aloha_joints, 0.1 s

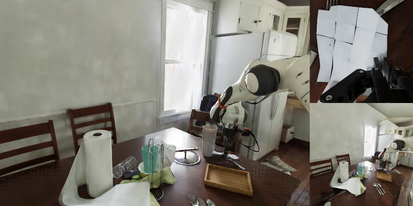R joints -33 46 -17 -94 22 139 -84, 461 -510 72, 3 -1 -100, -39 92 -2, 9. Camera 174 563 605, 60 -77 -22, -78 -62 2
[-0.573, 0.805, -0.301, -1.642, 0.384, 2.422, -1.464, 0.10]

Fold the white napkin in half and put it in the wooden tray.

[-0.514, 0.640, -0.353, -1.749, 0.319, 2.339, -1.411, 0.00]
